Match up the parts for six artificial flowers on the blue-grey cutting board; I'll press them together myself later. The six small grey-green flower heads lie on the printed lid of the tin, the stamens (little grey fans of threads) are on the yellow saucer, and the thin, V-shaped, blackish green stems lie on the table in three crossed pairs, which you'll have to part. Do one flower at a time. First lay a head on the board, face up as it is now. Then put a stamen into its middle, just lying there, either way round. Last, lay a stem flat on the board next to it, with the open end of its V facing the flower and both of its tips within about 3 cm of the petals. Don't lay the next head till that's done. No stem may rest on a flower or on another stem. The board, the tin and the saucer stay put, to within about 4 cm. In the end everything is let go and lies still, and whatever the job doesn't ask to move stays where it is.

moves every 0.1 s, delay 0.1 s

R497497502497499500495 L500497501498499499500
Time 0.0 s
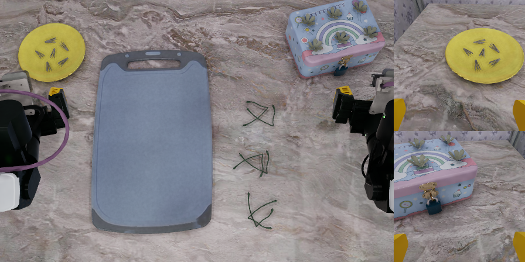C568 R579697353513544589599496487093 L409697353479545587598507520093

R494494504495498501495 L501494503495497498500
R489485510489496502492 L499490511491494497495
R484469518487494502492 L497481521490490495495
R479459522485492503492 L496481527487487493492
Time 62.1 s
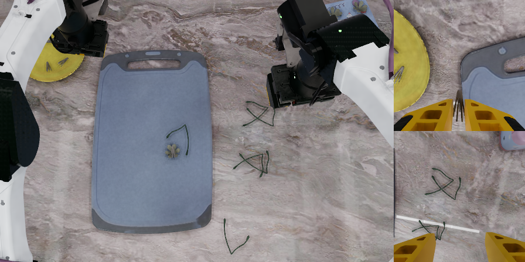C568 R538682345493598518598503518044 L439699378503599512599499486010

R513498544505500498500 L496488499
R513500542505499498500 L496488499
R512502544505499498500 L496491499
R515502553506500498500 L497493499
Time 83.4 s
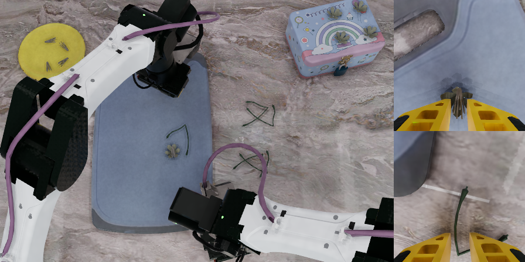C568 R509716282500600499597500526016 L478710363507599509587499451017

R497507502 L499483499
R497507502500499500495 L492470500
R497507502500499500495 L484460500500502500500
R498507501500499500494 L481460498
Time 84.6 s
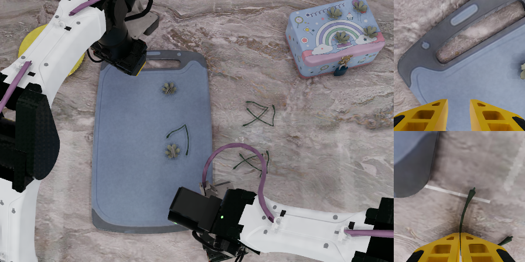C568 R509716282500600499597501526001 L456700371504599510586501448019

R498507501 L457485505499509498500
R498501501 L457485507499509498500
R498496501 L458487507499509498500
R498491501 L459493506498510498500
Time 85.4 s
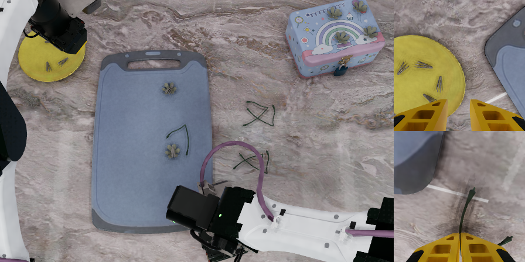C568 R508714283501600499596500529001 L427694381504599513581504442019

R494449522504485501500 L475522498493508498500
R496452527504485500500 L483524497494508498500
R497463536504485499500 L492524496495507497500
R497474542504485497500 L497522496496506497500
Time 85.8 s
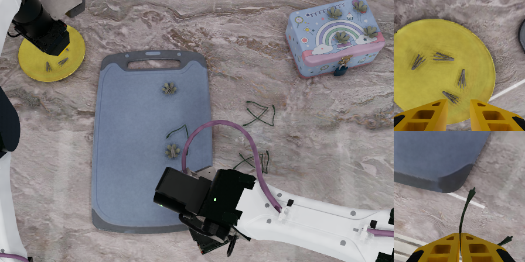C568 R503702288496600501591503541001 L418700383503599510578504438019

R496484544504485496500 L499523497496505497500
R495492545504484495500 L500522496496504497500
R495494546505483496500 L500520496496503497500
R493492547506483497500 L500516495497503497500
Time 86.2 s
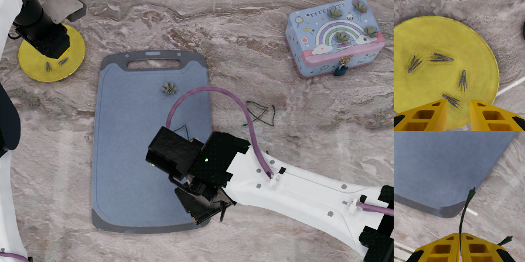C568 R499699300496600502585503553001 L418702383503600509577503436019

R492492549506483497500 L499514495497502497500
R491492550506483497500 L500513495497502497500
R492493549506484497500 L500510496497502497500
R494493549506484497500 L499509497497502497500
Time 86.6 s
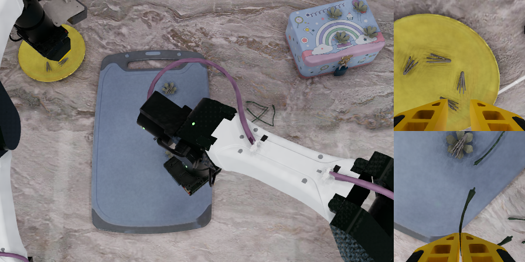C568 R494699314494600505576501565001 L418704382504600508576502435019

R494493549505484497500 L499508497498501497500
R494493549505484497500 L499506497
R494494549505484497500 L500502498
R495496547504484497500
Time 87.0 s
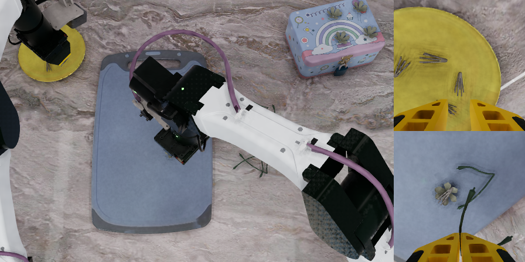C568 R489699329492599508566499575001 L418706381507600505575498434019

R495496545504484497500 L501497502
R501496531502489497500 L500497501
R503500525502490497500 L500497501
R503503521501490497500 L500497501
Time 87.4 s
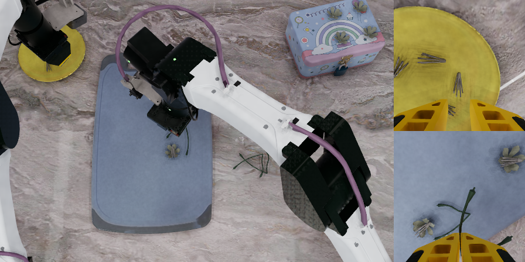C568 R485700341490599510555497583001 L418707381507600505575498434019

R500504524501491498500 L500497501
R501505523501492499500 L500497501
R503503520501494498500 L500497501
R504500515501496499500 L500497501
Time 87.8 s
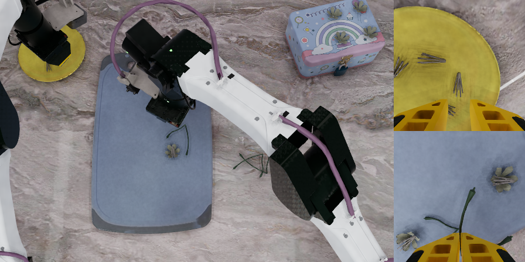C568 R483702347491599511548495588001 L418707381507600505575498434019

R503500512501496499500 L500497501
R505502509500497499500 L500498501
R504503510500497499500 L500498501
R504505511501497500500 L500498501
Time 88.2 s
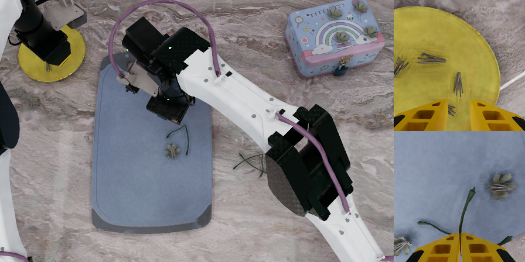C568 R483704348491599511544494590001 L418707381507600505575498434019

R503505511 L500498501
R503502510 L500498501
R504503509 L500497501
R504502509 L500498501
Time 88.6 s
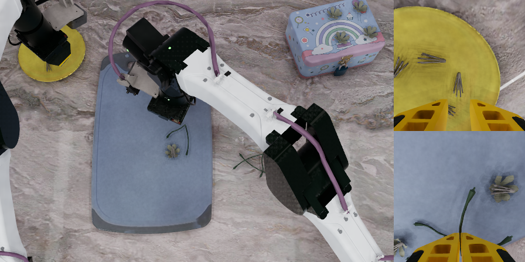C568 R483705349491599510542494591001 L418707381507600505575498434019

R504502509 L500498501
R504503509 L500498501
R504503509 L500498501
R503502508 L500498501
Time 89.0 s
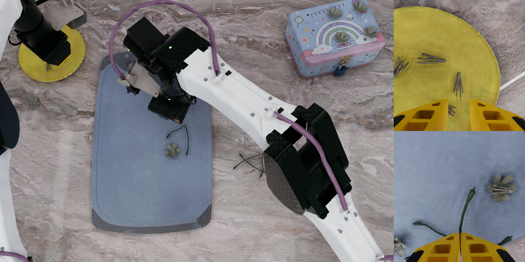C568 R483705349491599511542494591001 L418707381507600505575498434019

R501502505 L500498501
R498501502 L500498501
R497500500 L500498501
R497498500 L500498501
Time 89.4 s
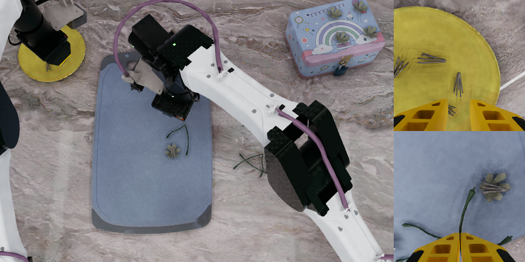C568 R485706351492599510542494590001 L418707381507600505575498434019

R497496501 L500498501
R497497500
R498497500
R498497500
R498497500
R498497500
R498497500
R494502503502499502500
R490508505503499503500
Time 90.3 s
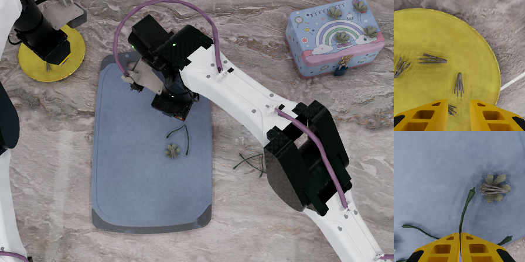C568 R484706351491599511542494590001 L418706381507600506575498434019

R492516502502499502500
R498524498500499500500
R503529493497499497500
R505528491496499496500
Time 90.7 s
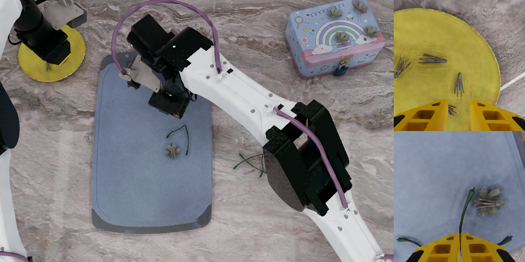C568 R482708353488598514542492590001 L418706381507600506575498434019

R503520493497500497500
R503516493497500498500
R503514493497500498500
R504514493497500497500
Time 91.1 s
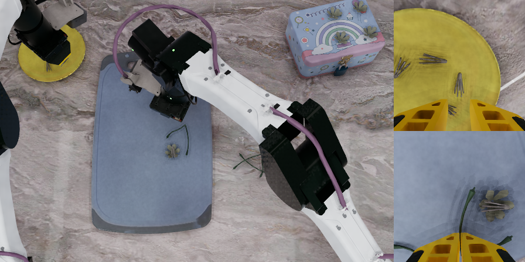C568 R482711353488598513542493590001 L418706381507600506575498434019

R504514492497500497500
R504514492497500497500
R504513493498500497514
R502508495498500498514
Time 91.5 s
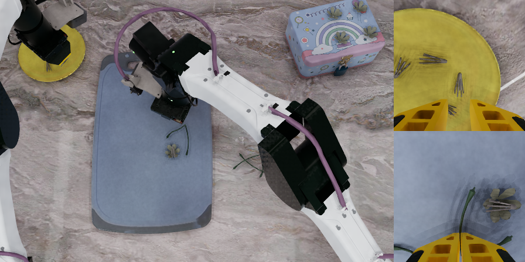C568 R483713352490599512542494591003 L418706381507600506575498434019

R501494497500500499509
R501482498
R508462499500505501500
R514443500500509502500
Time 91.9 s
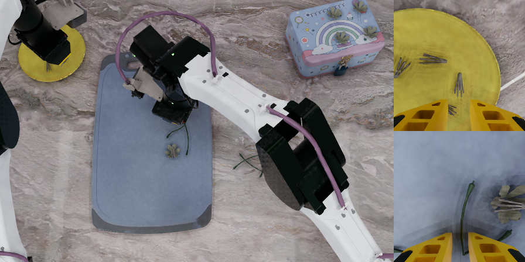C568 R484714351491599510542494591014 L418706381507600506575498434019

R530430507501514503530
R527435507502512503530
R540429512503514504515
R546438515503514504500
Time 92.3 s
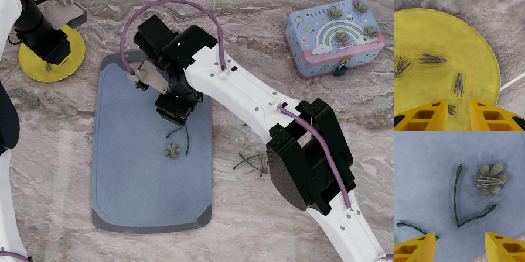C568 R488706352492599510548495588044 L418706381507600506575498434019

R551446515502514504500
R554454513501514503500
R541465506500511502500
R539467504500510502500
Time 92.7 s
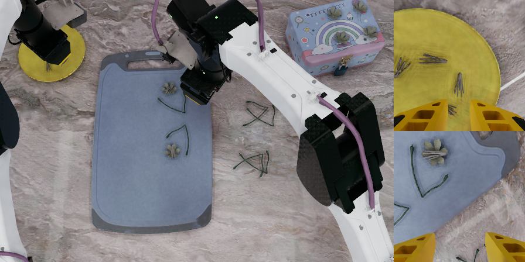C568 R501697358491599513559495581044 L418706381507600506575498434019

R540467504500510503500
R546463506501511503500
R540462506502510503500
R541461507503510503500
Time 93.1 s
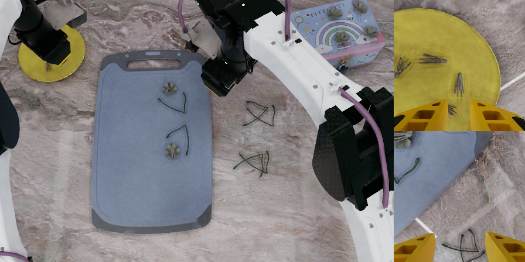C568 R511695361491599512566496575044 L418706381507600506575498434019

R540462505502509503500
R545463505502510503500
R539466503502508503500
R540465503502508502500
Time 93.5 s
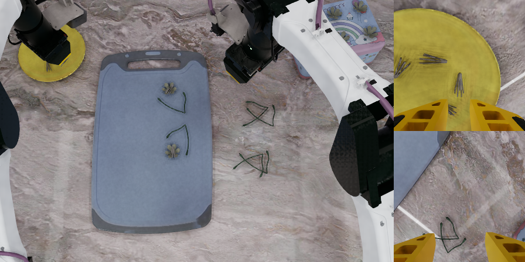C568 R522692366491599514573497569044 L418706381507600506575498434019

R540464503502508502500
R545464505502509503500
R538463504503507503500
R539462507504507503500
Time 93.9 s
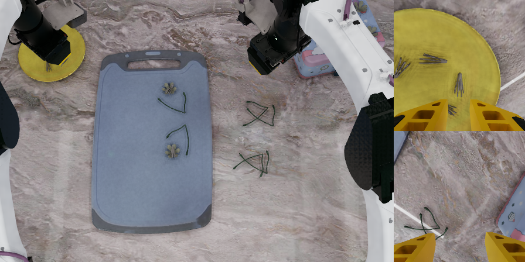C568 R533691368492599513579499561044 L418706381507600506575498434019

R538461508505507503500
R541461510506508503500
R535465507505506502500
R538470507504507502500
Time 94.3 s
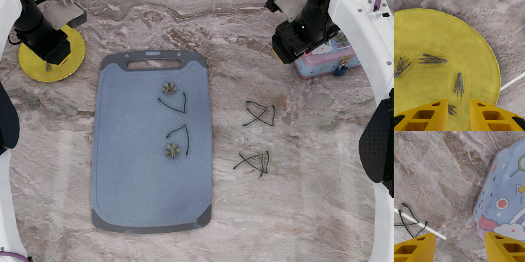C568 R544688372491598515584499554044 L418706381507600506575498434019

R538473508504507502500
R543477510504508502500
R536480507503506502500
R533489506502506502500
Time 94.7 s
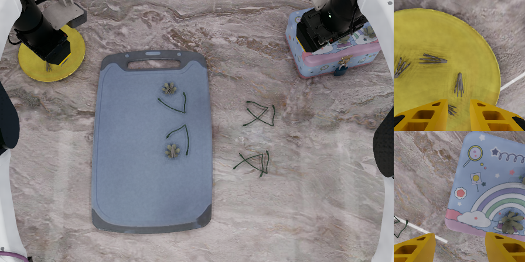C568 R555685376491598519588499547044 L418706381507600506575498434019

R526496506501505502500
R523500506501505502500
R524502507500505501500
R522501508501504501500
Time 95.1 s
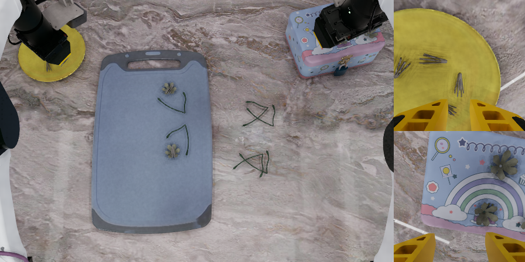C568 R562686377491598519591500542044 L418706381507600506575498434019

R516497508502503501500
R512495508504503501500
R509493508505502501500
R508495509505503501500
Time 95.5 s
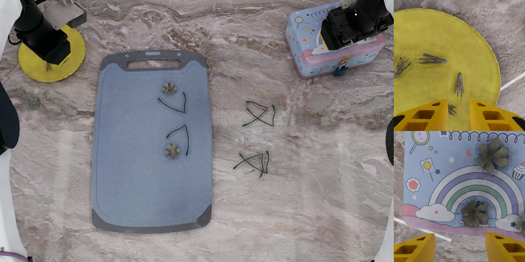C568 R566689378492598517592501540044 L418706381507600506575498434019

R509499506503503501500
R510502505502504501500
R510503504502504501500
R509502503502504501500
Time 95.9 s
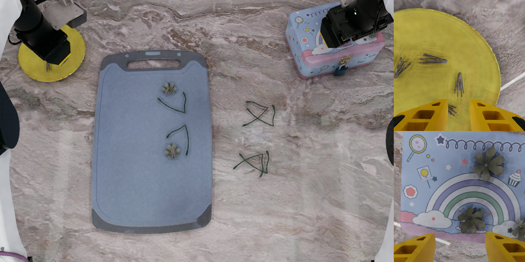C568 R566690379492598519592500539044 L418706381507600506575498434019

R509500503502504501500
R508496503502504501500
R508494503502504501500
R508494502502504501500
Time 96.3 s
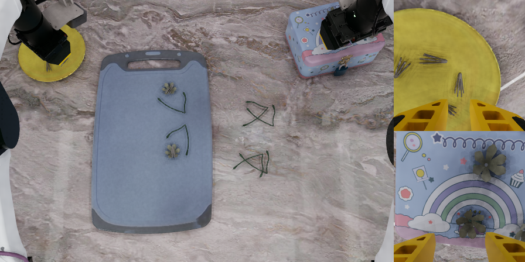C568 R566692380492598519592500539044 L418706381507600506575498434019

R508494502502504501500
R507494502502503501500
R505495501
R501495500
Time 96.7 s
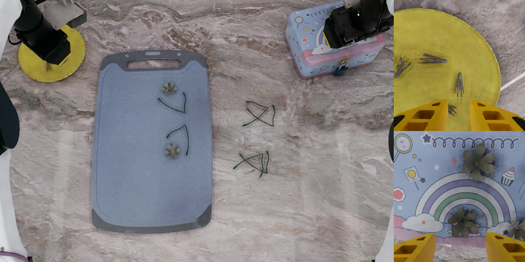C568 R568692380492598520593500536044 L418706381507600506575498434019

R499495500
R498495500
R499494500
R499494500
R499495500
R499495500
R499495500
R499495500
R499495500
R498500502501502500500 L501506504501502501500
R496504503501504500500 L503511508503503501500
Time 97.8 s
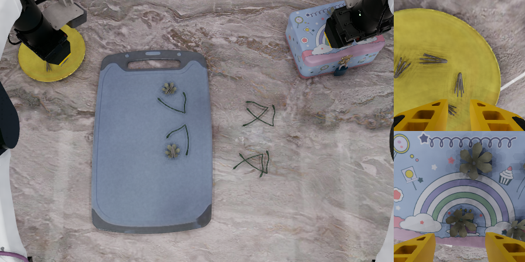C568 R568692380492598521593501536044 L418706381507600506575499434019

R497506503500504500500 L502512508503502501500
R498508504500505500500 L501517504501502500500
R499509505500505499500 L502521498498503500500
R499511505500504499500 L502524494496503500500
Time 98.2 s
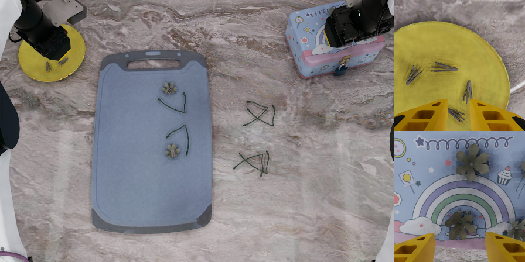C568 R568692381492597522595501532044 L418706385506599511575502434019

R499514504499504499500 L502525493495503500500
R498514503499503498500 L502524493495503500500
R498515503499502498500 L502525491495503500500
R498516502 L503528489494502500500
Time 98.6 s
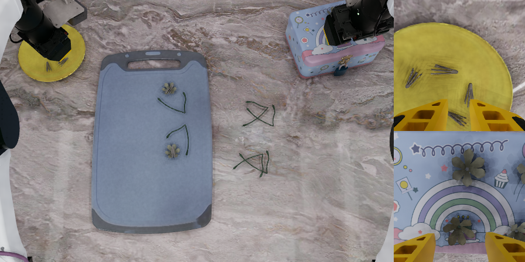C568 R568693382492597523596502528044 L418707385506599511574503433019

R499516502 L503529489493502500500
R499514502 L503523491494502500500
R499512502 L502521493495502500500
R499511502 L502521493495501500500
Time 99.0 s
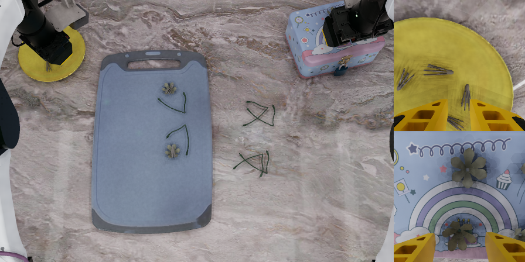C568 R568694382491597523596502528044 L418709384506599510574502433019

R499512501498500498500 L502521493495501500500
R499512501498500498500 L502521493495501500500
R499511501498500498500 L502521493495501500500
R500511500 L502521492495501499500
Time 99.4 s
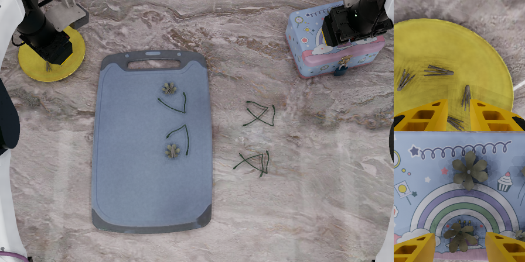C568 R568694382491597524596502528044 L418709384506599510574502433019

R501511500497500498500 L501519493495501499500
R502511500498501498500 L501516495496501500500
R502509500 L500511497
R501504500 L500504498
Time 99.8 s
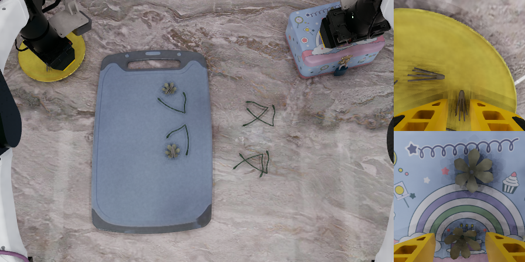C568 R567697382493597522596501528044 L418714382506600506573500432019

L500502499
L500502499
L501502499
L500502499
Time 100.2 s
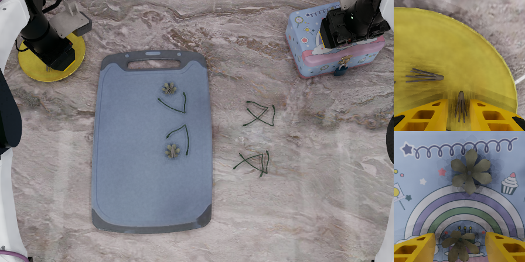C568 R568697382493597523596500527044 L418714382506600506573499432019

L500502499
L500502499
L500502499
L500502499
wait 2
R500498500500500500495 L500502499
R500499500500500500495 L500502499
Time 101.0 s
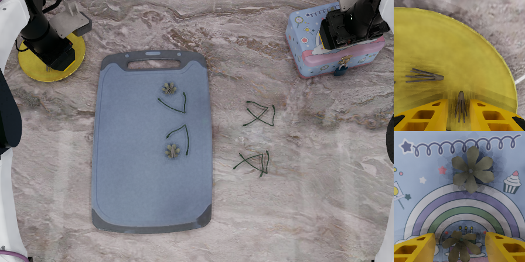C568 R568697382493597522596500527043 L418714382506600506573499432019

R500499500500500500492 L500502499499500500495
R500499500500500500492 L500502499499500500495
R500498500500500500492 L500502499499500500492
R500499500500500500492 L500502499499500500493
